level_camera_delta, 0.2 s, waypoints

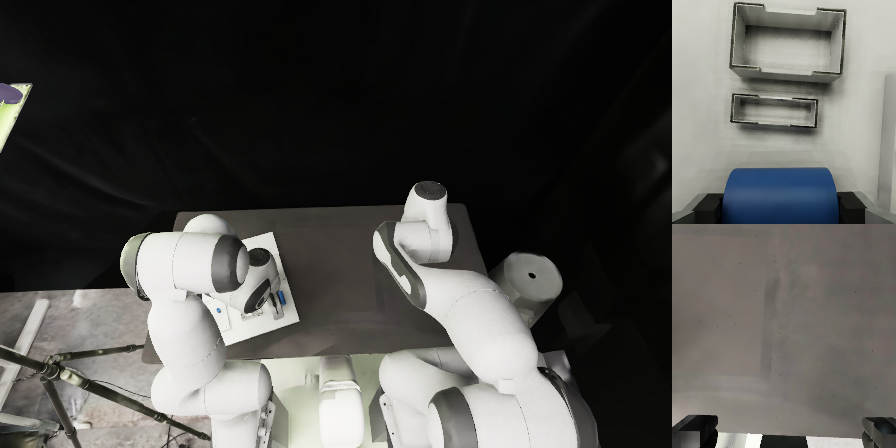R 213 897 522, 1 100 1, 100 -1 8, 78. L -213 1167 503, 0 100 0, -40 0 91, 58. Camera 1208, 1 82 57, 100 -1 0

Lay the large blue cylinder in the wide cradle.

L499490498500500500494
